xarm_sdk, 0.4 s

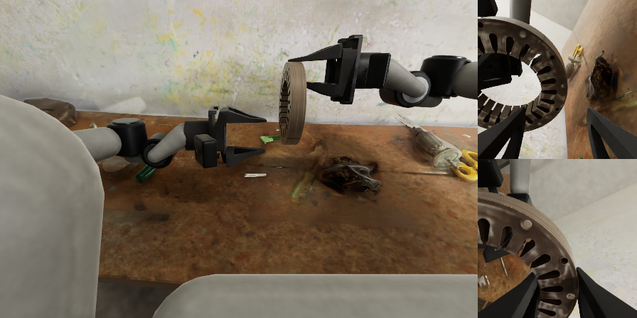R 443 -34 253, 0 100 -1, 43 1 90, 31. L 401 22 148, 1 -100 -2, -42 1 -91, 55. Base. Camera 64 58 434, 70 0 -72, 0 -100 0
right.set_servo_cartesian([442.8, -33.8, 252.7, 90.5, -25.5, 179.8])
right.set_gripper_position(295)
left.set_servo_cartesian([401.0, 21.6, 148.5, -91.2, -24.9, -178.9])
left.set_gripper_position(522)
base.move(0.0, 0.0, 0.0)

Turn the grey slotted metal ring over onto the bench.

right.set_servo_cartesian([442.7, -33.8, 252.7, 90.5, -25.4, 179.9])
right.set_gripper_position(0)
left.set_servo_cartesian([400.4, -6.0, 148.4, -90.9, -25.0, -179.2])
left.set_gripper_position(532)
base.move(-0.1, 0.0, 0.0)
